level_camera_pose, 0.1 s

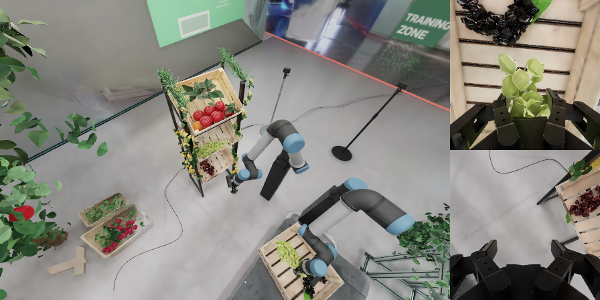R 48 1289 599, -31 94 11, -19 -18 97, 85. L 498 1367 46, -3 100 4, -82 0 -57, 54. Camera 1559, 0 79 61, 100 0 0
R512822400469594511481482597085 L625842262497600504418500443054

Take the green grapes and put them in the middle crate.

R521815387479598501454489588085 L623828263493600504416496445014
